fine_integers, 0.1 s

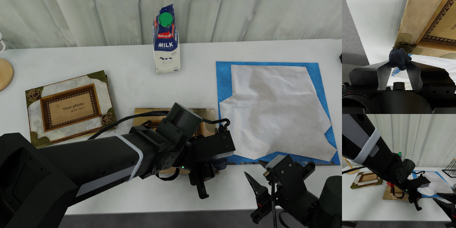R 312 -177 99, 68 55 -48, -63 78 0, 42. L 332 -84 65, 7 -61 -79, 97 21 -9, 26. Camera 152 -5 702, 44 3 -90, 3 -100 -2
31150,-17685,9897,-6997,19746,4152,4191,33189,-8428,6545,16045,20556,-6435,2581

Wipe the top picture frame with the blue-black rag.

31160,-17700,9889,-6998,19736,4135,4199,33529,-8214,6548,16101,20512,-6289,0
